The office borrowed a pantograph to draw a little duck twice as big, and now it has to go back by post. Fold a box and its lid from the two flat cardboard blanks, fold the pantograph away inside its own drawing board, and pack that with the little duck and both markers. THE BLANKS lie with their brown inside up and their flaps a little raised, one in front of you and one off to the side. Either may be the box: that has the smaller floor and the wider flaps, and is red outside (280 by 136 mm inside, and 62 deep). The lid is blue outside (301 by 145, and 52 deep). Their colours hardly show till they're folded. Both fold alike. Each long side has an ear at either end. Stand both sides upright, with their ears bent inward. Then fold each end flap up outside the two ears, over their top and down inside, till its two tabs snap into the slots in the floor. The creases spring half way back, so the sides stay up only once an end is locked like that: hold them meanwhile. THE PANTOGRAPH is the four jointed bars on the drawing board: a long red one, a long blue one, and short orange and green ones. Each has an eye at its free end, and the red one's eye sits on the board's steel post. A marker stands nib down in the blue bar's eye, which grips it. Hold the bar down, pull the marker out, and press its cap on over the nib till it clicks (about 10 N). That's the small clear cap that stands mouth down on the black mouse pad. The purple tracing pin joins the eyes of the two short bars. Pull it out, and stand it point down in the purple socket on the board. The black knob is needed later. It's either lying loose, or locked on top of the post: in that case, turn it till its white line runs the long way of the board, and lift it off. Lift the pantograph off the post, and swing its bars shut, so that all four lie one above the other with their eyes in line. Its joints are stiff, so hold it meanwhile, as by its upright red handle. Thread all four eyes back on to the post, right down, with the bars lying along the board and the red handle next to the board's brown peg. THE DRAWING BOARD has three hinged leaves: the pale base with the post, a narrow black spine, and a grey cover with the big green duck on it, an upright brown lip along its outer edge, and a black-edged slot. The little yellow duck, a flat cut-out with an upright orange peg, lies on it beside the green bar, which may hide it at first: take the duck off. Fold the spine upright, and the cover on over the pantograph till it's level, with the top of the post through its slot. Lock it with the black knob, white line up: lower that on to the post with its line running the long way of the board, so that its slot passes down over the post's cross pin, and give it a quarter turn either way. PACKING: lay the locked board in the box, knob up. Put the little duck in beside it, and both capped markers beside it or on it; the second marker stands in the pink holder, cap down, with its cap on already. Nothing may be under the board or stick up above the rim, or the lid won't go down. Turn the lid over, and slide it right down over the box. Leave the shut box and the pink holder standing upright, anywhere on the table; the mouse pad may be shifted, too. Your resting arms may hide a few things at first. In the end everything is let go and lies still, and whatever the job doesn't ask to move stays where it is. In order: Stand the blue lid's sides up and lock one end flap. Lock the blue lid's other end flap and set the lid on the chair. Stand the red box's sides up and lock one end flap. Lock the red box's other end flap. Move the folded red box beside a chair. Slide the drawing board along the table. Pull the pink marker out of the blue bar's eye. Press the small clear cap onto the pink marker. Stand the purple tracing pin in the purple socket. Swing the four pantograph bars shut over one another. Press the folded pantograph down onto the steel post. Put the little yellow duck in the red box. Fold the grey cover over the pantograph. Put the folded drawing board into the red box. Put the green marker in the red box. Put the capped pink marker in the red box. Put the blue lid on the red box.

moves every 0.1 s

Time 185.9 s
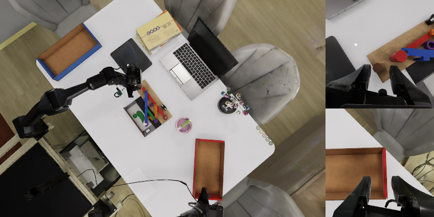C585 R558736161548588498491503400035 L473757307547588502502501400032

L500508500498499502500
L501508500
L504508502498499501500
L504507502
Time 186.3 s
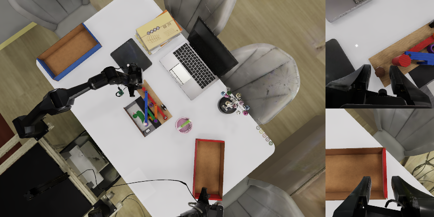C585 R558736161548588498491503400035 L475758308548588504503502400032

L501507501
L498507499497499502469
L496506497497499503469
L496505497498499503482
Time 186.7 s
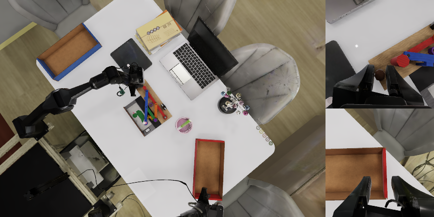C585 R558736161548588498491503400035 L476759309548588503503502400018

L496505497498500502483
L496505498498499502483
L495505498498499502490
L496505498498500503490
